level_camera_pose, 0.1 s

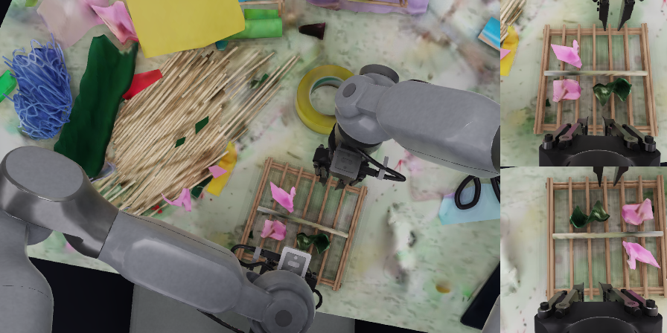R 146 1176 244, -6 99 -16, -95 -1 30, 23. L 72 1177 104, 11 94 33, 95 0 -30, 22. Camera 1225, 0 97 23, 100 0 0
R537794311494599484405499530023 L518794276511594533595500470022

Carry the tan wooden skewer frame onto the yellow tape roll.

R536799310495598483405500530021 L519799277510594532595500470021
